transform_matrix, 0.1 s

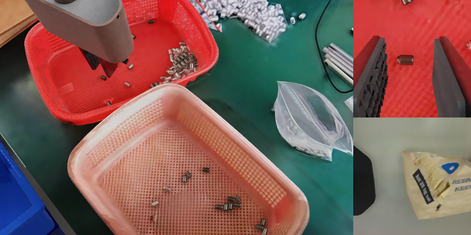R 421 -421 121, -2 -1 -100, -3 -100 1, 82. L 466 233 55, 15 6 -99, 33 -94 0, 22. Camera 293 -164 599, 32 38 -87, 77 -64 -1
right matrix: 0.999 -0.026 -0.020 0.421 -0.026 -1.000 -0.008 -0.421 -0.019 0.008 -1.000 0.121; gripper: 0.082
left matrix: 0.931 0.332 0.149 0.466 0.327 -0.943 0.056 0.233 0.160 -0.003 -0.987 0.055; gripper: 0.022

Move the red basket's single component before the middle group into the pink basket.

right matrix: 0.999 -0.027 -0.018 0.421 -0.027 -1.000 -0.007 -0.421 -0.018 0.008 -1.000 0.121
left matrix: 0.930 0.337 0.149 0.466 0.333 -0.942 0.050 0.234 0.157 0.003 -0.988 0.052; gripper: 0.023
